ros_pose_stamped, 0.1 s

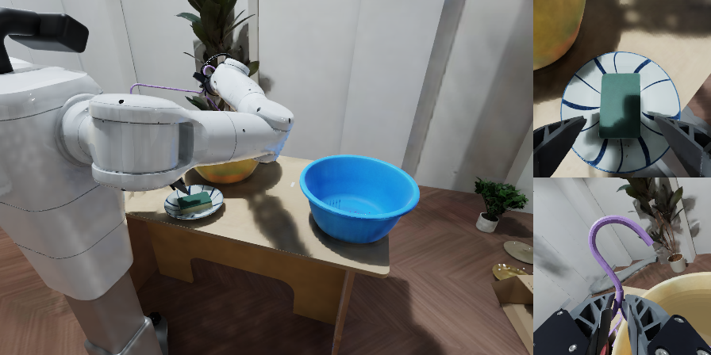R 643 112 359, 58 76 -29, 54 -63 -56, 14. L 379 62 100, 31 -29 -90, -69 -73 0, 78. Camera -286 -516 637, 79 33 -51, 38 -92 0
right_pose: {position: {x: 0.6428, y: 0.1123, z: 0.3590}, orientation: {x: -0.795, y: -0.117, z: -0.428, w: 0.413}}
right_gripper: {position: 0.0141}
left_pose: {position: {x: 0.3790, y: 0.0620, z: 0.1001}, orientation: {x: 0.907, y: -0.360, z: 0.203, w: 0.081}}
left_gripper: {position: 0.0779}

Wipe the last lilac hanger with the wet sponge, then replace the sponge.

right_pose: {position: {x: 0.6432, y: 0.1109, z: 0.3946}, orientation: {x: -0.794, y: -0.129, z: -0.439, w: 0.402}}
right_gripper: {position: 0.0000}
left_pose: {position: {x: 0.3773, y: 0.0632, z: 0.0982}, orientation: {x: 0.908, y: -0.360, z: 0.200, w: 0.080}}
left_gripper: {position: 0.0788}
